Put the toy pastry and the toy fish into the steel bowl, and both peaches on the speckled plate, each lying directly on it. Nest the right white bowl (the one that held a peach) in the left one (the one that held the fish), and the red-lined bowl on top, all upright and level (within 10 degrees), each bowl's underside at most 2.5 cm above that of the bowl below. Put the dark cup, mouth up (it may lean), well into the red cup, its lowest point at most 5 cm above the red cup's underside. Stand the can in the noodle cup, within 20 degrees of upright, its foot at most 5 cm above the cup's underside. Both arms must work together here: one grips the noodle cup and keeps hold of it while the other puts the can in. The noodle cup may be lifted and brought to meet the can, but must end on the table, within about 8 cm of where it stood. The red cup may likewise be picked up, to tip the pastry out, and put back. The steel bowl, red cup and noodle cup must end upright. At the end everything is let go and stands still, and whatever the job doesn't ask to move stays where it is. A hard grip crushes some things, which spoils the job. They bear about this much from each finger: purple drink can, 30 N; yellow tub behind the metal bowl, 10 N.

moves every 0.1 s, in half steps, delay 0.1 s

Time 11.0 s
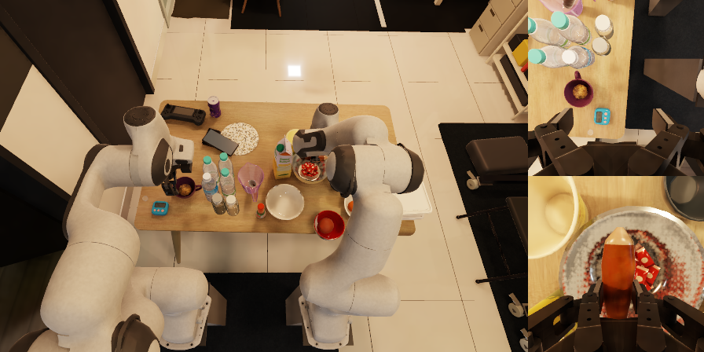C563 R559794422499600500500500400030e567655334 L434722358501600501503501400085e434637239

R503528505
R503538505
R501526502
R501514504
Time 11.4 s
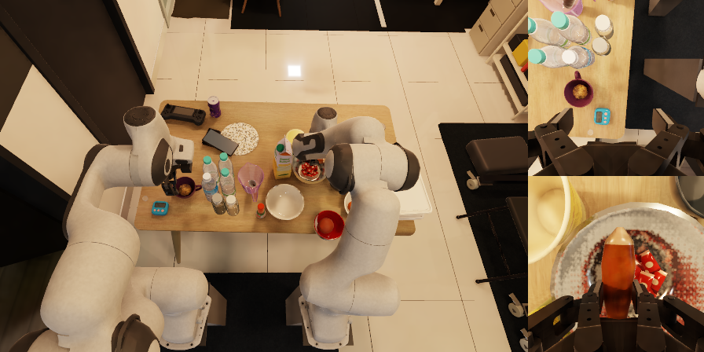C563 R559800423499600500500500400030e567658337 L434722358501600501503501400085e434637239

R501510502
R502518501
R501520502
R501516504
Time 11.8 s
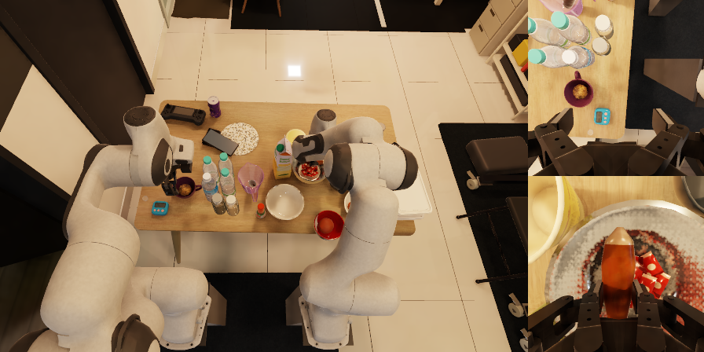C563 R559803423499600500500500400030e567660339 L434722358501600501503501400085e434637239

R501508504
R501508502
R502510501
R501510502501500498520
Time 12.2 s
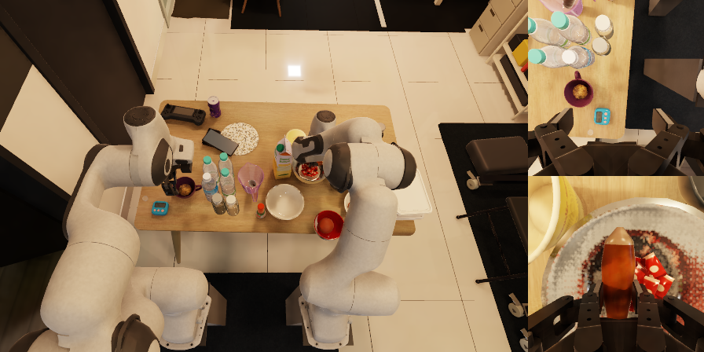C563 R559804423499600500500500400030e567661340 L434722358501600501503501400085e434637239

R501506502501500498520
R501500502501500498520
R502500501500500500514
hold
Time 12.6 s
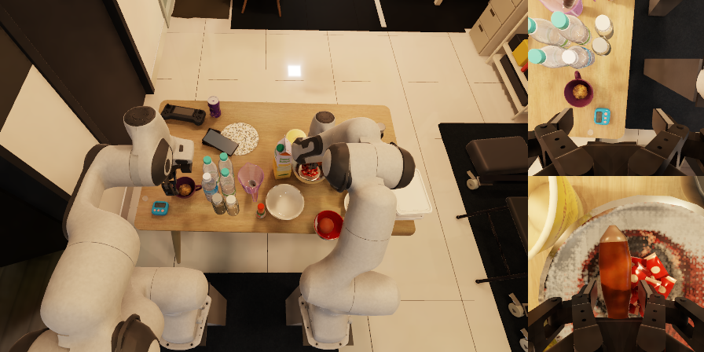C563 R559805423500600500500500400048e566662340 L434722358501600501503501400085e434637239

hold
hold
hold
hold
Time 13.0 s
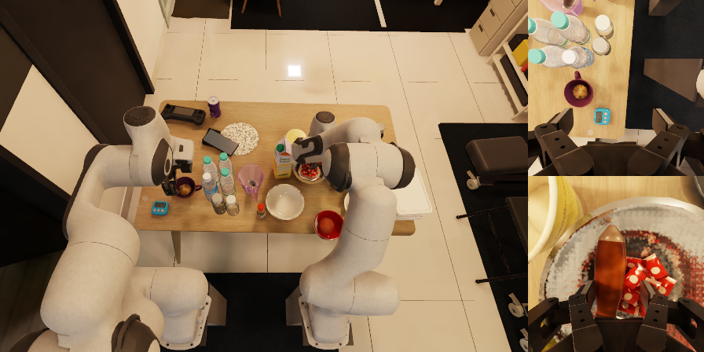C563 R559805423500600500500500400050e566662340 L434722358501600501503501400085e434637239

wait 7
R498470499
R498440499
R499442498
R508446488
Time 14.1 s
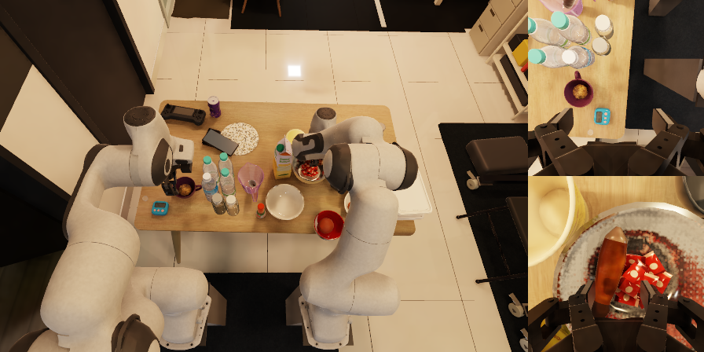C563 R559798424500600500500500400050e566658337 L434722358501600501503501400085e434637239

R516454482
R522432477500498500500
R512446483
R516462476
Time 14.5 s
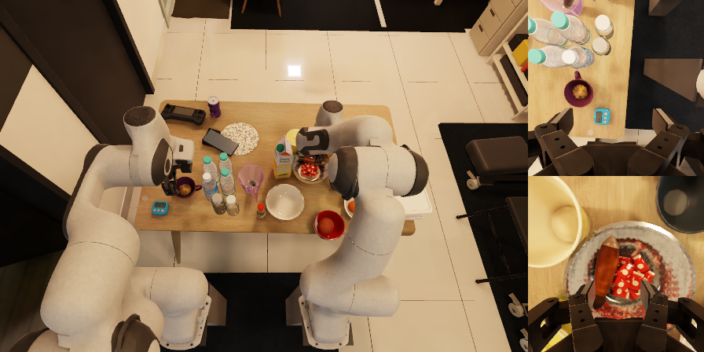C563 R562787421500600500501500400050e567651330 L434722358501600501503501400085e434637239

R528470469500496500500
R543448461
R527456473
R519466472499496502476
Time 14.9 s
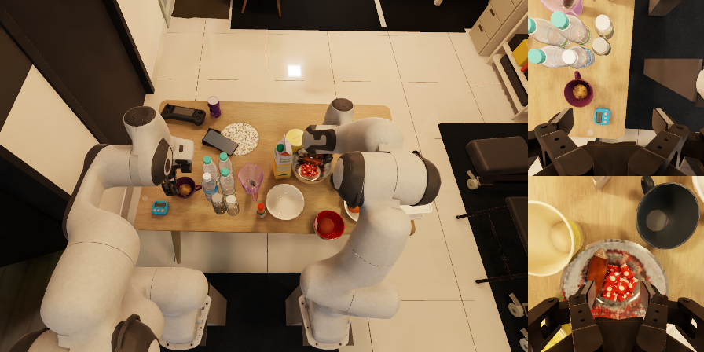C563 R569778416500600500503500400050e568645322 L434722358501600501503501400085e434637239

R526466470499496502476
R541446460500496500479
R526456470501498498489
R516468474500498500500
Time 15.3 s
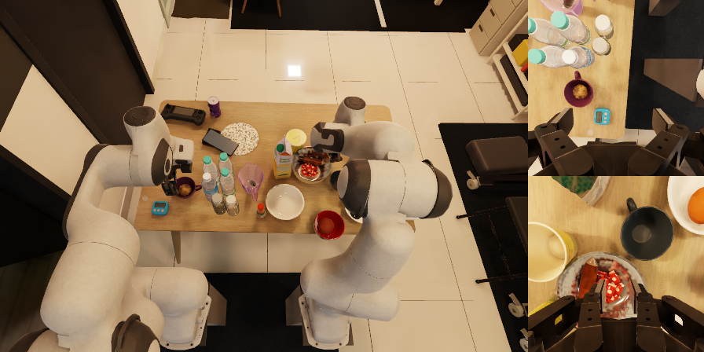C563 R575770410500600500506500400027e568639314 L434722358501600501503501400085e434637239

R526468470500496500500
R543448461500496500500
R528458469
R521466473500496500500
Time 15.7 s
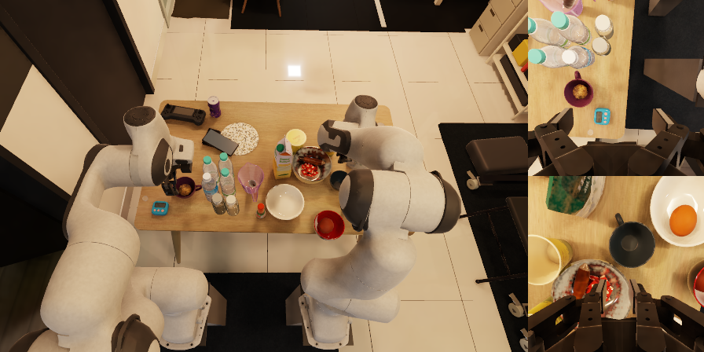C563 R581762404500600500508500400026e567635306 L434722358501600501503501400085e434637239

R528466471500494500500
R541450462
R540446460500496500500
R535454462500494500500
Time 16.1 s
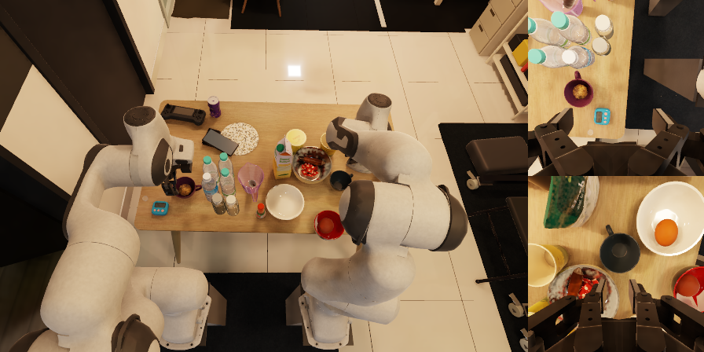C563 R587753398500600500511500401026e565632297 L434722358501600501503501400085e434637239

R537458461500494500500
R542454458
R540456460500496500500 L491518508497508495460
R540456460500494500500 L485534516497518489460
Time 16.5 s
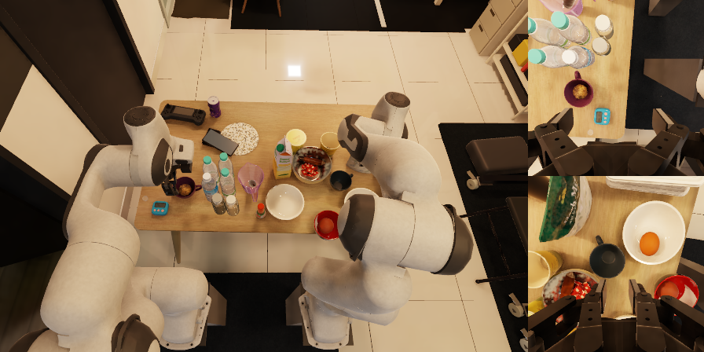C563 R595744391500600500515500401026e563630288 L434722358502600500502500400084e434636240

R540458458499494502500 L477554526495524482460
R541460456499494502500 L477558528495526482460
R544464457500494500500 L477556528495526482460
R544466457501494498500 L475554532496528480469
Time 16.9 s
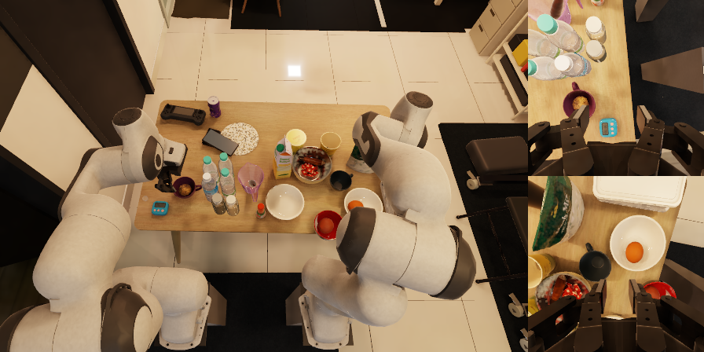C563 R604735383500600500519500402026e561629280 L429733362512599495485497401048e430633251

R546470453500494500500 L476554530496528480479
R546472451500494500500 L476556530495526482489
R550478453500494500500 L476556530495526482500
R549480454499494498500 L476556530493528481500
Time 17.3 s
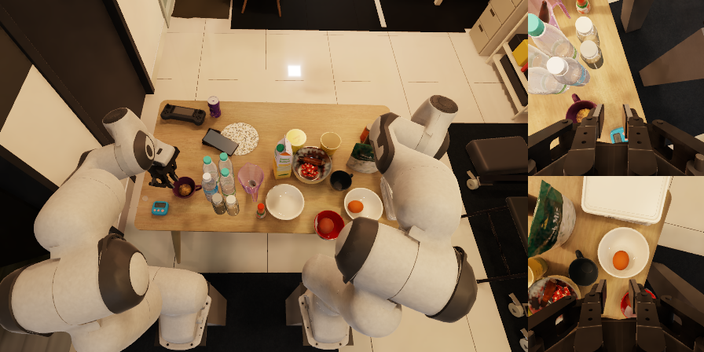C563 R614729374500600500524500403026e559629274 L424744367524596488465497406022e428630269

R548484452498494499500 L474556532493528481500
R551484451500494500500 L476554530495528482500
R551488449500494500500 L476554530496526480500
R553490449501494498500 L475554528494526479500
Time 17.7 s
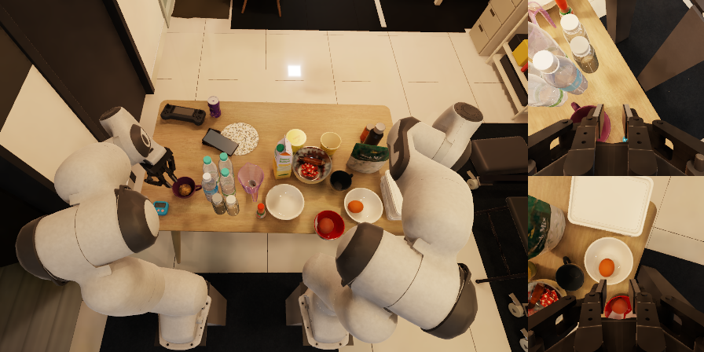C563 R625725365500600500528500404026e559629270 L419756372533592479446500416022e428631291

R551496451500494500500 L472554531493528481500
R551498451 L472554531495528482500
R551502451500496500500 L474554530495526482500
R550502453499494498500 L474554530494526479500
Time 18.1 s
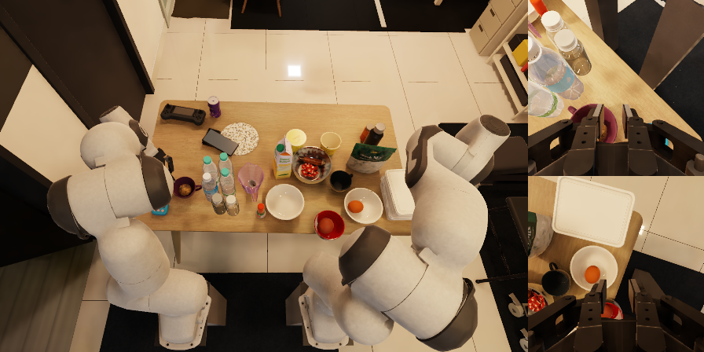C563 R635724355499600500532500405026e559629267 L413767377539586468430504428022e429639312

R552502453501494498500 L474556532493528481500
R553504451 L474554532495526482500
R532504470 L483532520497514489500
R526506477498496499500 L487524515497512489500
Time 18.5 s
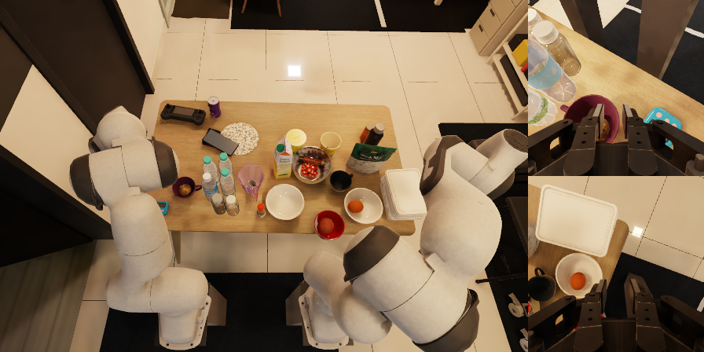C563 R645725345500600501534501406026e560629266 L408779382542580457419511442022e427651329

R525506480 L488522513497514489500
R534506471 L485532516497516491500
R525504478 L490526514498510493500
R516504488 L499514504
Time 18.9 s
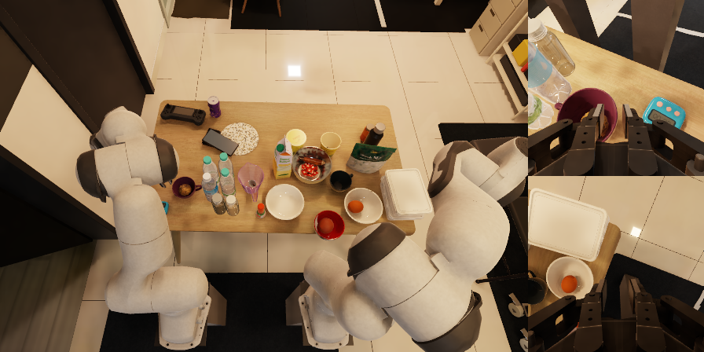C563 R651726340500600500536500407026e562629267 L406784384543576451415516449022e424658336

R514504490500498500500 L502510499
R517504486 L504518495
R514502488 L505520497
R511502491 L502516499
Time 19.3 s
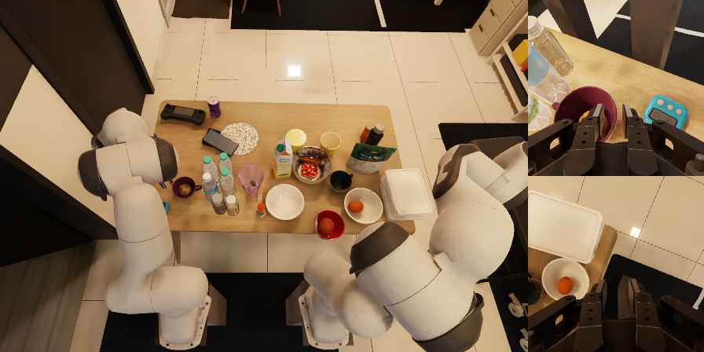C563 R653726338500600500537500407026e562629267 L406786384543575451415516450022e424659337

R511504491 L502514499
R514504490501498498500 L502514499
R511502493 L502512499
R504502495 L502508501
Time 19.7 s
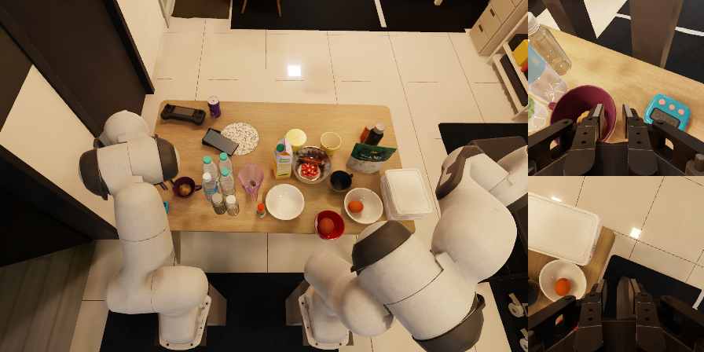C563 R656727336500600500538500407026e563629268 L407789383543575451415516450022e424660338

hold
hold
hold
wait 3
L505518497
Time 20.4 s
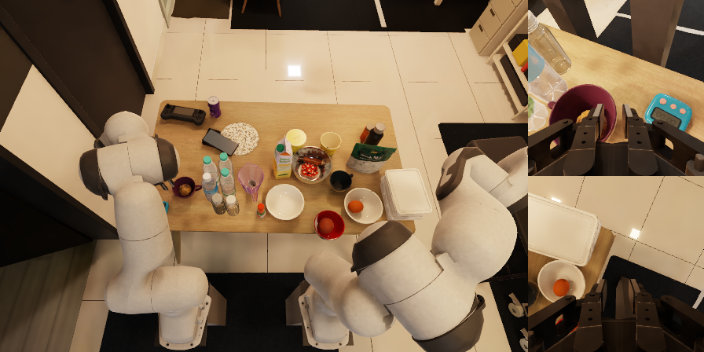C563 R656727336500600500538500407026e563629268 L407789383544575451415517450022e424661338

L509532492
L509538490
L506522495
L502510499
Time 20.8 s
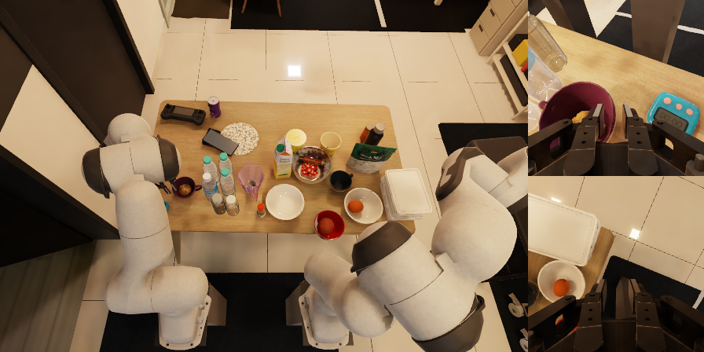C563 R656727336500600500538500407026e563629267 L408795382544575451415517450022e424663340

L503512497
L504516495
L503518497
L503512497
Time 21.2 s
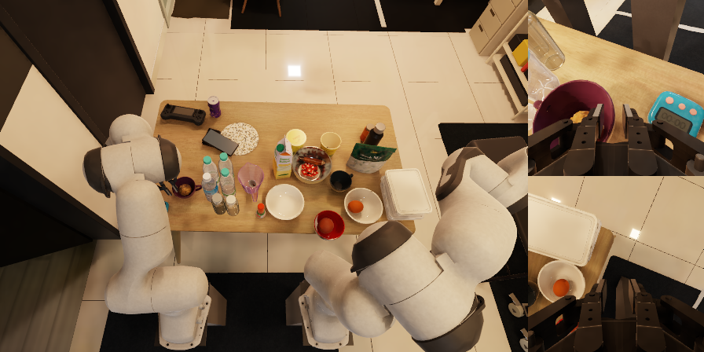C563 R656727336500600500538500407026e563629267 L409798381544575451415517450022e424664340

L502508499
L503510497e488502498
L502510499e485502500
L501508498499500502478
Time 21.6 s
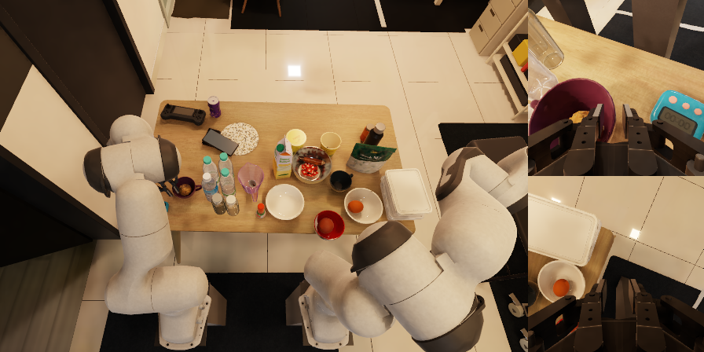C563 R656727336500600500538500407026e563629267 L410800381544575451415517450022e423664341

L498500499499502502478
L502498501499502502481
L500498500500500500491
L498498499500500500491
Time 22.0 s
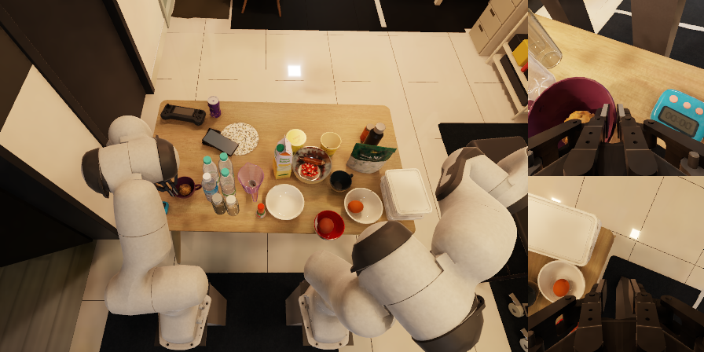C563 R656727336500600500538500407026e563629267 L410801381543576451415517451009e422664341

L498498499500500500491
hold
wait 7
L501468498
L501434496
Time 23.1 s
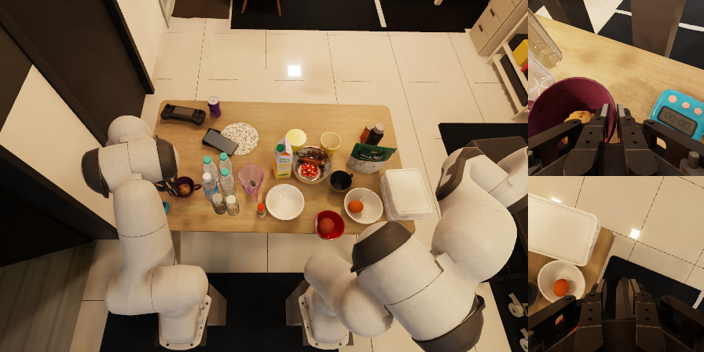C563 R656727336500600500538500407026e563629267 L410800381543576451415517450009e422663339

L497402476504510501491
L491398455507518504491
L496412432510524507491
L501418427514530509491
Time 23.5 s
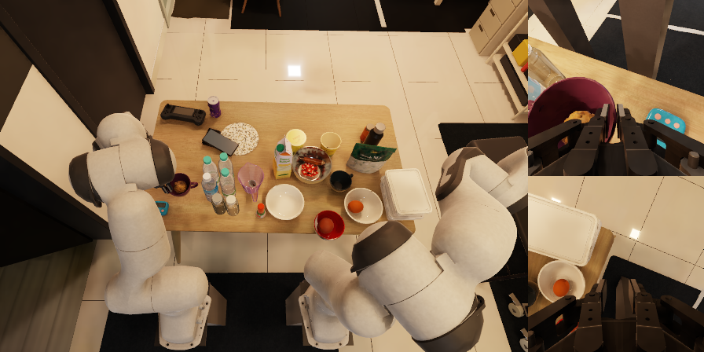C563 R656727336500600500538500407026e563629267 L409781375538578449410516459009e425651328

L516428434514532509491
L526434443514530509491
L536448459513526506491
L540456466511524505491
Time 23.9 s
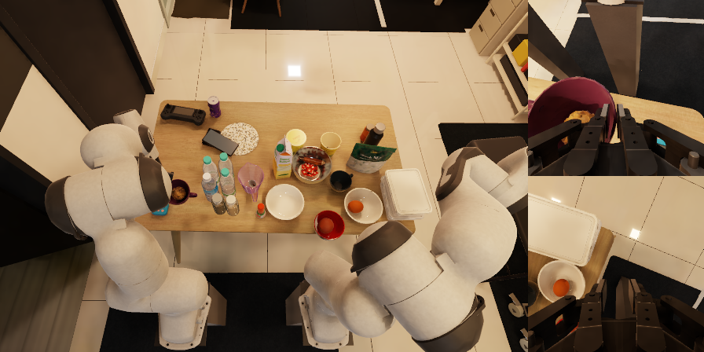C563 R656727336500600500538500407026e563629267 L412766362522584451403515481009e429636307

L547464477510524507491
L553466483512524508491
L560470487510524507491
L559470487511522505491
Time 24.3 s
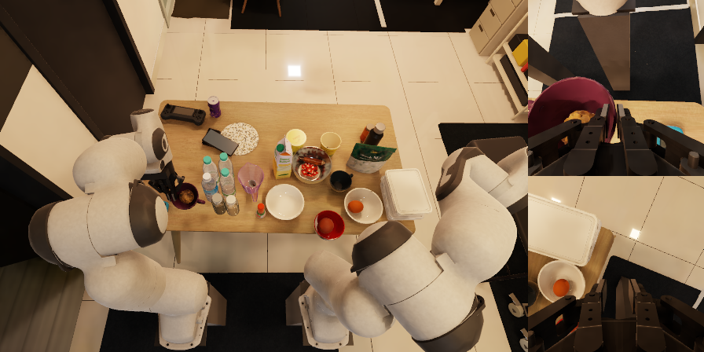C563 R656727336500600500538500407026e563629267 L423758357510588454401511500009e431631291

L560476495511520505491
L565480499511520505491
L566484503508520507491
L567486506508520507491
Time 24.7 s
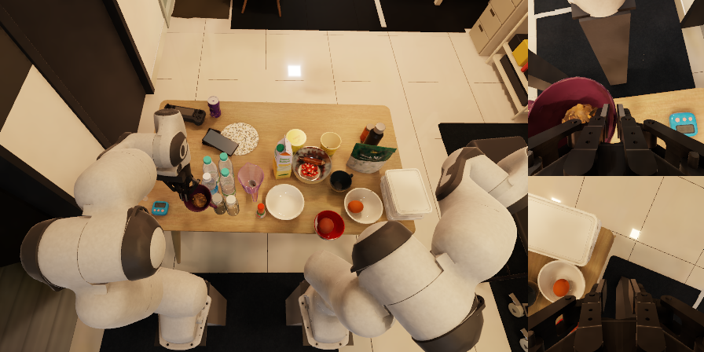C563 R656727336500600500538500407026e563629267 L436753356500592460402507516009e432629281

L566486510509518505491
L566488510509518505491
L567490512509518505491
L569492515509516505491
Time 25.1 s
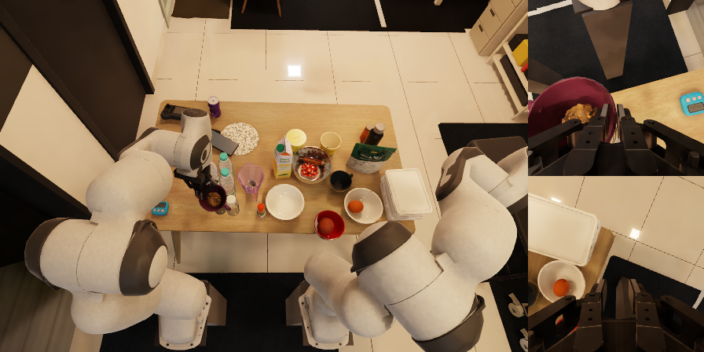C563 R656727336500600500538500407026e563629267 L450750358491594466405502531009e434629278

L568492519507516504491
L565496520507516504491
L568498523507516504491
L568498523507516504491
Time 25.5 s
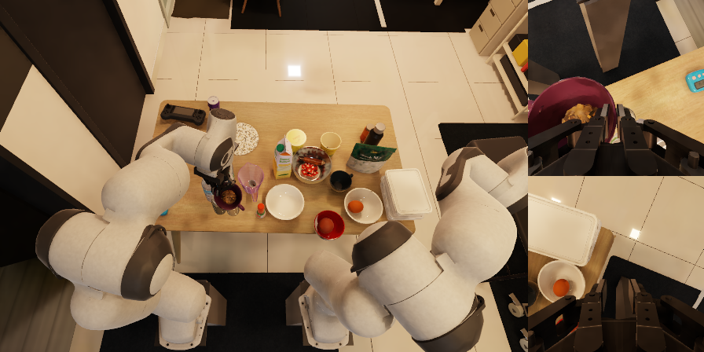C563 R656727336500600500538500407026e563629267 L464749360485595473409498542009e437629280

L568498525507516504491
L568500529507516504491
L569502527507516504491
L567502527507516504491
